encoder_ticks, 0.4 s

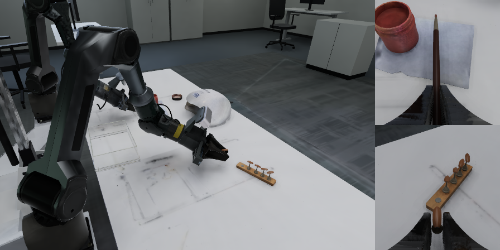R joints 38 124 -53 87 -60 -27, 410 -226 45, 71 -54 -45, -61 -80 -1, 10. L joints -38 102 -15 -40 -44 2, 288 203 40, 75 0 -66, -1 -100 -1, 6. Camera 58 -661 458, 42 76 -50, 88 -48 0
2483,3459,1440,3038,1365,1738,10,1613,3209,1877,1591,1543,2067,6

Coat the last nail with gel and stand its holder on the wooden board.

2483,3459,1440,3038,1365,1738,4,1613,3214,1877,1588,1540,2067,0
